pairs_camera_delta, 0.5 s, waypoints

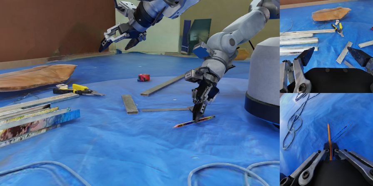R 166 80 755, -39 83 -40, -51 17 84, 7. L -81 -128 759, -60 44 67, 67 -18 72, 101. Camera 266, 0 -97 -23

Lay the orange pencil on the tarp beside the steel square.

R: position x=-1 y=-7 z=-1 rotation rx=+0.0 ry=-0.2 rz=-0.1 grip=+39 | L: position x=+8 y=+14 z=+16 rotation rx=-2.5 ry=+6.7 rz=-0.5 grip=-22
